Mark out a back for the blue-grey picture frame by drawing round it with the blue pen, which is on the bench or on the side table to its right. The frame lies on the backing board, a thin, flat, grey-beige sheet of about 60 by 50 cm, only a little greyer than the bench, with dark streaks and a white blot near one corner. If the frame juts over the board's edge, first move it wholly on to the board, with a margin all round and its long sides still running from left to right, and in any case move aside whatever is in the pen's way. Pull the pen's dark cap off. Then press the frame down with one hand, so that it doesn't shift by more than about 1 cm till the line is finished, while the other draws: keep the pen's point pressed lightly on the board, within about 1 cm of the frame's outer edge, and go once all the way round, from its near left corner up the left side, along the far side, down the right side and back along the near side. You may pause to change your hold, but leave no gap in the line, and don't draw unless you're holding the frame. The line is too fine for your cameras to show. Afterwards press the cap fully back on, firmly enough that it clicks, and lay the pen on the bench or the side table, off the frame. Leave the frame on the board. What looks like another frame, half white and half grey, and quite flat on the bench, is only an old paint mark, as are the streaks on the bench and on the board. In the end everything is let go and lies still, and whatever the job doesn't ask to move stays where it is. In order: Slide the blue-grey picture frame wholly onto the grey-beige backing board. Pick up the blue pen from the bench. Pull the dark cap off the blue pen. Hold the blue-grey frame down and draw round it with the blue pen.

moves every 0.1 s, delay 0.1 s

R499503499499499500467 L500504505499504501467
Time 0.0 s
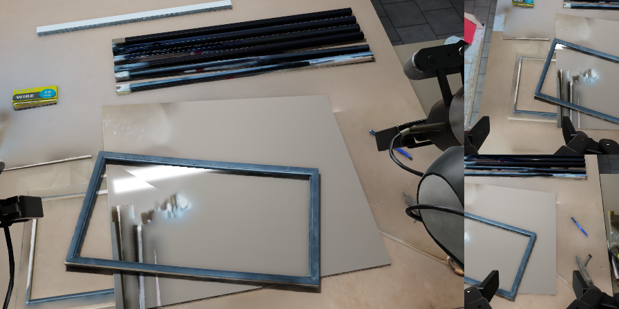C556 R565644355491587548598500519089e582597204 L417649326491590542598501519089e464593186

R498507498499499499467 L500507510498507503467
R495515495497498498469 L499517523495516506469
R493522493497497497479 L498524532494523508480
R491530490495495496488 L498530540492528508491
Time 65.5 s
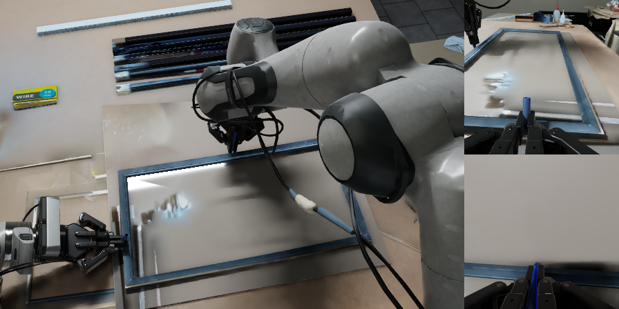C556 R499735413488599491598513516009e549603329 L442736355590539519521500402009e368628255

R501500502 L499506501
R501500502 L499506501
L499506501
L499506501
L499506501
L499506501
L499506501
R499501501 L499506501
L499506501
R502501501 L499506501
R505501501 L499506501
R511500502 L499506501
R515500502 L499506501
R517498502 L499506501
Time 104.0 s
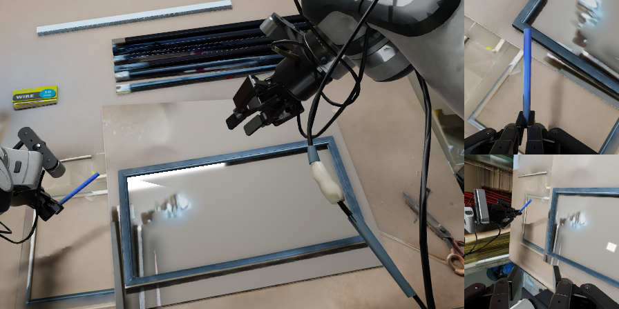C556 R502663375431570481567571522045e568569279 L402724367517598511570496429009e412582274

R505498500 L465530497493493511491
R504499500 L479530501497497507491
R503500500 L489521500499498503491e482515506
R503500501 L490513500e483511500
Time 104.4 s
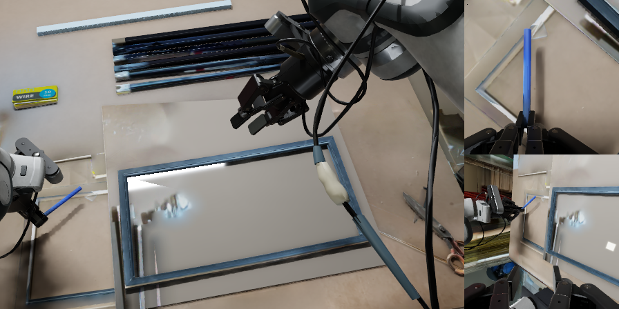C556 R503663374432570481567571522045e569569278 L395736366506600505575499433009e409587281

R502500501 L491505501
L493506500
L496506501
L493506500e490506498
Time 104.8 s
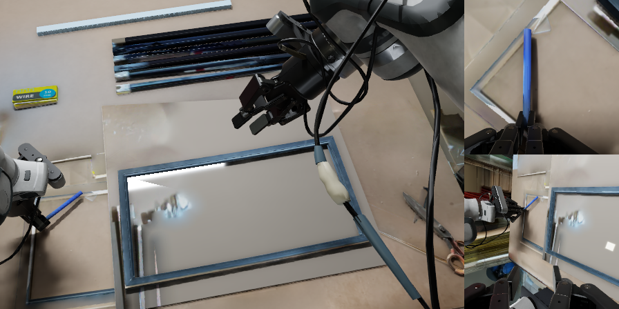C556 R504663375432570481567571522045e569569278 L395739366506600505575499434009e405590282

L492503500e491505496
L492500500
L494497500
L495497500
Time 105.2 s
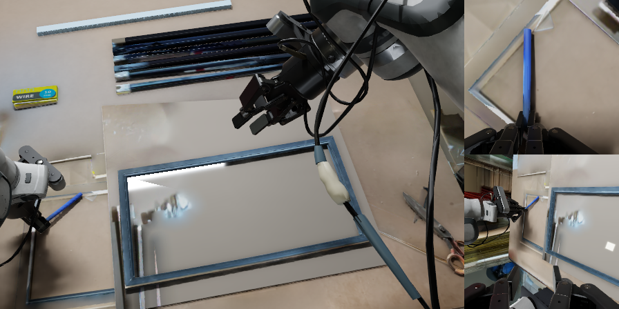C556 R504663375432570481567571522045e569569278 L394741366506600505575499434009e403592282

L493498499
L495499499
hold
hold
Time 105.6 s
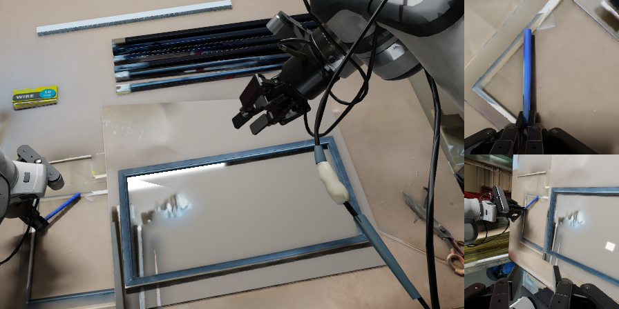C556 R504663375432570481567571522045e569569278 L393740366505600505575500434009e403592282

L499500500501500500531
L498500500501500500531
L499491499500500500531
L500481500500501500520
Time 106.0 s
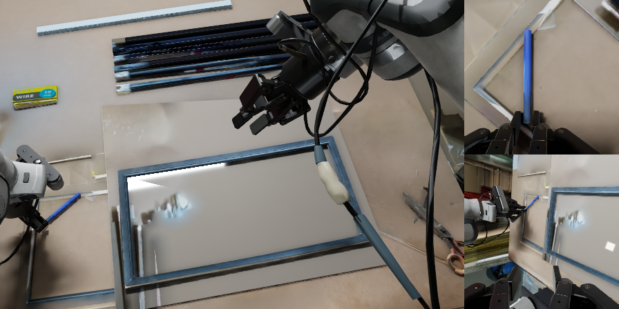C556 R504663375432570481567571522045e569569278 L393740366505600506575500434025e404591281

L501459500500500500510e511480478
L501446498e518474472
L500448497
L503457498
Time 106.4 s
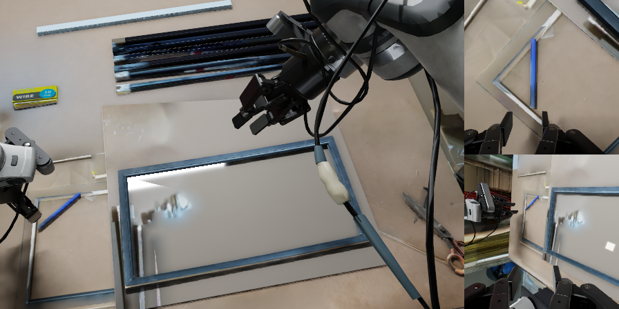C556 R504663375432570481567571522045e569569278 L392723367504600506575501434040e408584273

L504474500
L501483499
L501495499
L502499500
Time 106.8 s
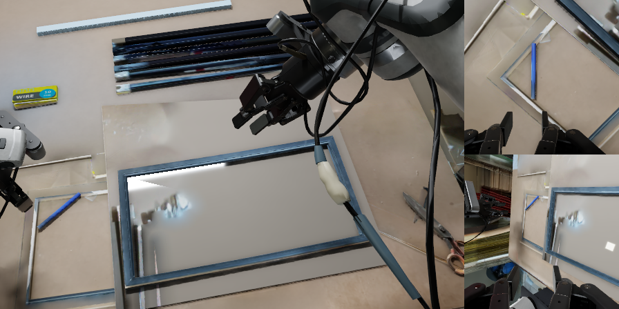C556 R504663375432570481567571522045e569569278 L393712367504600506575501434040e415579269

hold
hold
hold
hold
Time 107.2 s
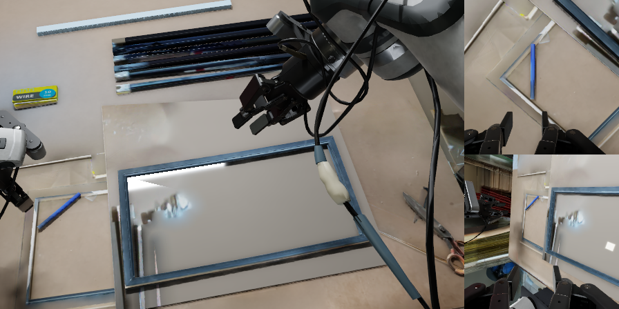C556 R504663375432570481567571522045e569569278 L393712366505600506575500434040e415578268

hold
hold
hold
hold
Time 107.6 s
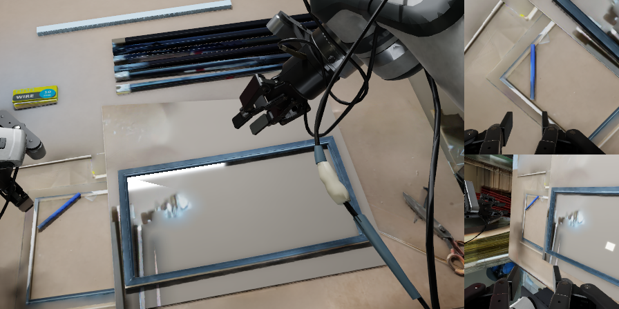C556 R504663375432570481567571522045e569569278 L393712366505600506575500434040e415578268

hold
hold
hold
hold
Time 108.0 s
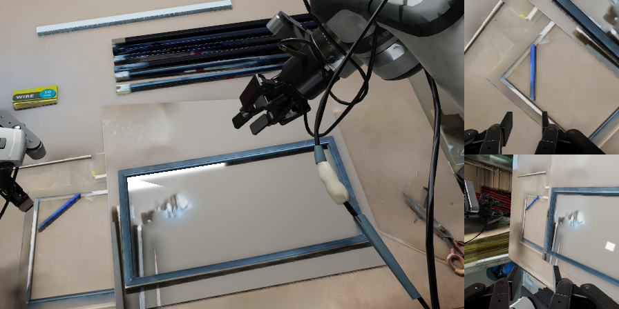C556 R504663375432570481567571522045e569569278 L393712366505600506575500434040e415578268

done
